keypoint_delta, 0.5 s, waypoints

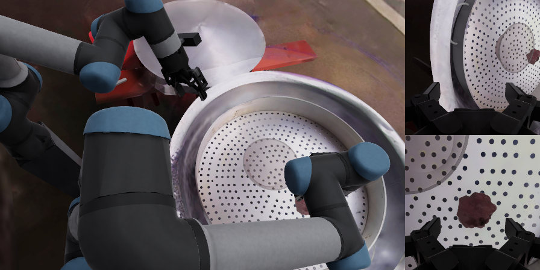R 333 759 201, -1 100 0, 100 1 4, 85. L -31 603 466, 37 89 -26, 73 -46 -51, 85. Camera 864, 0 88 48, 100 0 0

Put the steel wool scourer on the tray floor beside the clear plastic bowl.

R500442500506501501497500501 L500500500503498498497502502
